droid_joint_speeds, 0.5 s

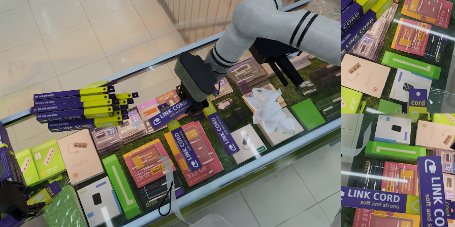R joints -86 -47 7 -66 -32 -70 102, 398 -135 66, 6 34 -94, 98 14 11, 26. L joints -54 -43 102 71 67 108 -134, 324 274 106, 3 -30 -95, -95 -31 6, 42. Camera 118 43 743, 37 -18 -91, -43 -90 0

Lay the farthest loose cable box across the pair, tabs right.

[0.06, -0.11, -0.09, 0.22, -0.01, -0.18, 0.17, 1.00, 0.09, 0.03, -0.03, -0.02, 0.02, -0.02, 0.20, 0.32]
